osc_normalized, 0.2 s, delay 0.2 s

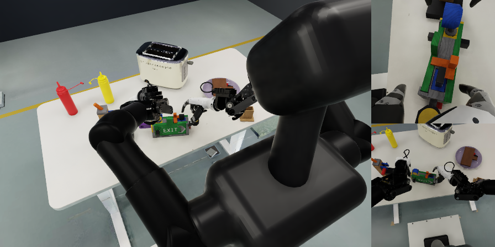R 472 -38 93, 10 69 -72, 99 -15 0, 71, tips -21 100 188, -18 185 200, -34 117 152, -55 123 145, -76 129 139. L 526 99 120, -13 -18 -97, 99 -4 -12, 70, tips 19 114 170, 20 214 181, 30 145 130, 52 150 125, 74 154 119. Camera -105 274 811, 58 -31 -75, -47 -88 0

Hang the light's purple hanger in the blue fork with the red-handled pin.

[0.000, 0.000, 0.000, 0.000, 0.000, 0.000, -0.65, 0.000, 0.000, 0.000, 0.000, 0.000, 0.000, 0.000, 0.000, 0.000, 0.000, 0.000, 0.000, 0.000, 0.000, 0.000, -0.079, 0.127, 0.149, -0.110, 0.096, 0.306, -0.59, 0.000, 0.000, 0.000, 0.000, 0.000, 0.000, 0.000, 0.000, 0.000, 0.000, 0.000, 0.000, 0.000, 0.000, 0.000]
